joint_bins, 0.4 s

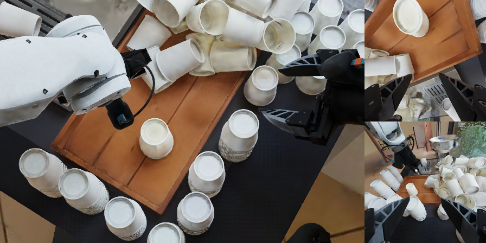R joints -29 -31 17 -98 57 24 42, 429 -60 188, 12 81 -57, 96 -25 -15, 70. L joints 0 -38 22 -106 20 8 -64, 434 203 93, 25 7 -97, -59 80 -10, 61. Camera 143 28 959, 27 5 -96, 19 -98 0

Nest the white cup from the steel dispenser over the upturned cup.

128 128 128 128 128 128 128 227 128 135 128 130 129 132 133 196
